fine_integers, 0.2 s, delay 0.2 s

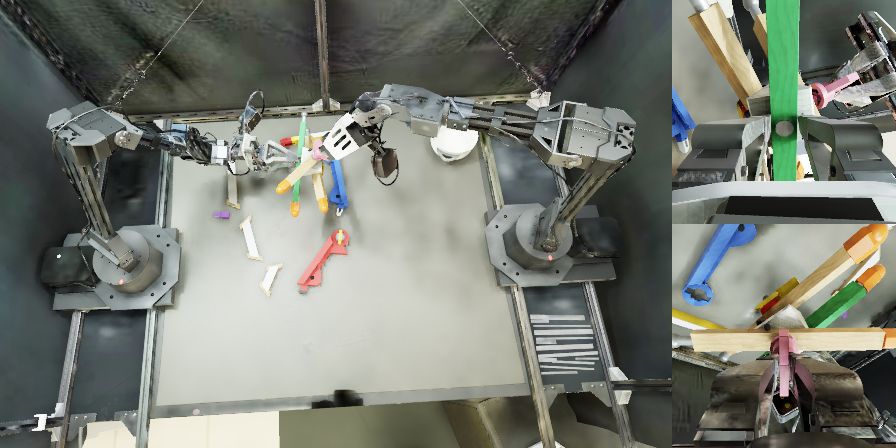R 184 7 213, 7 51 -86, -74 61 29, 7. L 193 73 153, -16 -99 4, -14 6 99, 20. Camera -283 1 1022, 34 -1 -94, -5 -100 -1
18355,733,21349,-11044,25578,6546,675,19310,7283,15275,15108,-2360,-22,1973

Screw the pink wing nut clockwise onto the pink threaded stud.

18063,834,21035,-9124,26779,6914,0,19128,7181,15289,15105,-2411,-83,0
